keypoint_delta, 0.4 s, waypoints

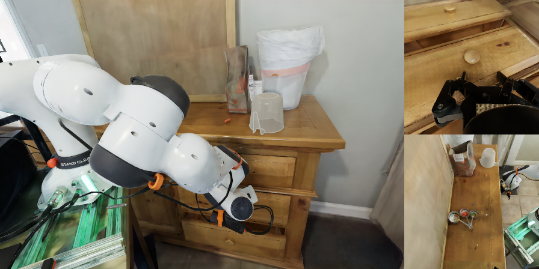R 50 690 684, -6 62 78, -89 -39 24, 87. Camera 352, -5 46 89, 99 10 0

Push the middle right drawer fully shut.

R504506504508503495501501502
